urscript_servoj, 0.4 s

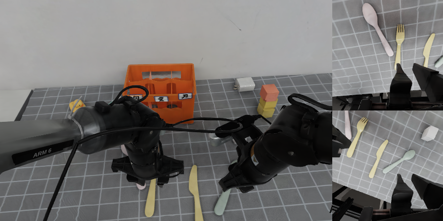R joints 43 88 -51 -9 47 24, 235 -111 99, 18 7 -98, 41 -91 1, 31. L joints -42 104 -63 1 52 -40, 249 81 70, 2 -4 -100, -9 -100 4, 32. Camera 11 31 568, 67 3 -74, -1 -100 -4
servoj([0.7534, 1.5350, -0.8988, -0.1528, 0.8137, 0.4120]) # right
rq_move(177) # right
servoj([-0.7330, 1.8100, -1.0936, 0.0146, 0.9035, -0.6929]) # left
rq_move(173) # left

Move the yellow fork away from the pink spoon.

rq_move(176) # right
servoj([-0.7418, 1.8204, -1.0776, 0.0268, 0.9334, -0.7093]) # left
rq_move(175) # left
